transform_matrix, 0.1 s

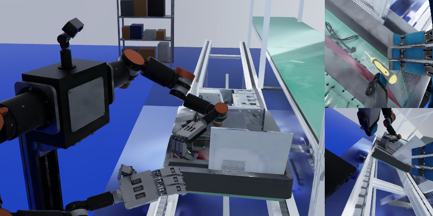R 483 -95 223, -32 72 -62, -95 -25 20, 123, tips -101 -39 148, -152 -185 136, -124 -203 134, -94 -219 132. L 448 386 97, 29 14 -95, 2 -99 -14, 14, tips -101 69 133, -89 99 125, -59 107 117, -32 118 106. Base. Head 26 43. Camera 1033 -1127 935, -41 85 -34, 90 43 0
right matrix: 0.007 -0.947 -0.320 0.483 -0.652 -0.247 0.717 -0.095 -0.758 0.203 -0.619 0.223; gripper: 0.123; thumb: -0.101 -0.039 0.148; index: -0.152 -0.185 0.136; middle: -0.124 -0.203 0.134; ring: -0.094 -0.219 0.132
left matrix: 0.957 0.016 0.288 0.448 -0.026 -0.989 0.142 0.386 0.288 -0.144 -0.947 0.097; gripper: 0.014; thumb: -0.101 0.069 0.133; index: -0.089 0.099 0.125; middle: -0.059 0.107 0.117; ring: -0.032 0.118 0.106
base: 0.000 0.000 0.000
head: 0.450 0.749

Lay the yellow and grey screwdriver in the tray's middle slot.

right matrix: 0.007 -0.947 -0.321 0.483 -0.651 -0.248 0.717 -0.095 -0.759 0.204 -0.619 0.223; gripper: 0.125; thumb: -0.101 -0.040 0.148; index: -0.152 -0.185 0.137; middle: -0.123 -0.203 0.134; ring: -0.093 -0.219 0.133
left matrix: 0.958 0.009 0.288 0.447 -0.033 -0.989 0.141 0.387 0.286 -0.145 -0.947 0.096; middle: -0.059 0.108 0.117; ring: -0.032 0.119 0.107
head: 0.448 0.747
